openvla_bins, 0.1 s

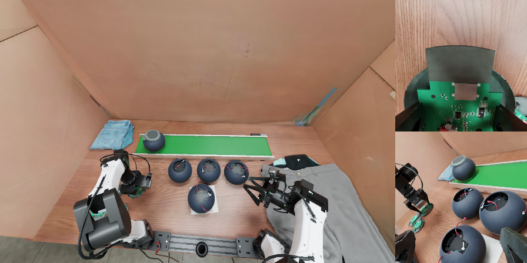R 207 207 596, -80 -33 50, 57 -14 81, 75. L -312 289 756, 3 68 73, 1 73 -68, 56. Camera 850, -1 -65 -76

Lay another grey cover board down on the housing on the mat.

128 128 128 128 128 128 202 128 128 128 128 128 128 122
